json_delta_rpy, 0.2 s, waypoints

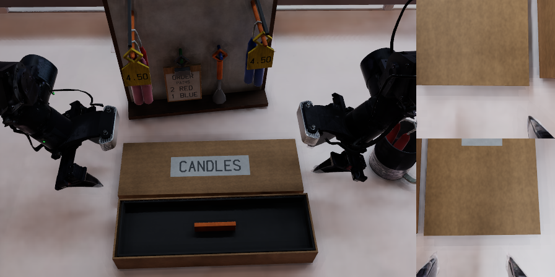R 431 -186 63, -1 53 -85, 100 3 0, 55. L 418 214 56, 3 -49 -87, -100 -6 0, 85. Camera 4 -1 721, 58 2 -82, 2 -100 -1

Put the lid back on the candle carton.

{"right": {"position": {"x": -1.9, "y": 0.9, "z": 0.3}, "rotation": {"roll": 0.4, "pitch": 0.6, "yaw": 0.0}, "grip": 0.63}, "left": {"position": {"x": -2.0, "y": -6.2, "z": 4.8}, "rotation": {"roll": -2.4, "pitch": -0.2, "yaw": -1.3}}}
